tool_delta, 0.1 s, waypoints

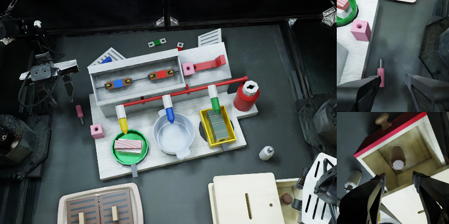R 283 676 97, 0 100 1, -44 1 -90, 36. L -324 725 375, 15 81 -57, -94 -5 -32, 37. Camera 805, -2 91 42, 100 2 0

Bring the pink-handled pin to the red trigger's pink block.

R500500500501500500499 L493498509501503499501
